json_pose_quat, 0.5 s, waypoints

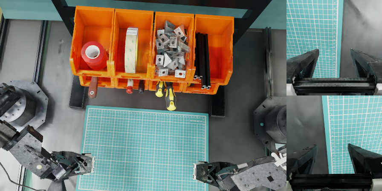R -171 -199 72, 2 8 -100, 2 100 8, 56. L -168 228 76, 3 -8 -100, -1 100 -8, 56. Camera -144 28 879, 25 0 -97, 6 -100 1
{"right": {"position": [-0.171, -0.199, 0.072], "rotation": [0.011, 0.011, 0.999, 0.040], "gripper": 0.056}, "left": {"position": [-0.168, 0.228, 0.076], "rotation": [0.016, -0.008, 0.999, -0.041], "gripper": 0.056}}

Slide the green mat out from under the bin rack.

{"right": {"position": [-0.176, -0.199, 0.084], "rotation": [0.002, 0.005, 0.999, 0.049]}, "left": {"position": [-0.173, 0.228, 0.084], "rotation": [0.007, 0.000, 0.999, -0.046]}}
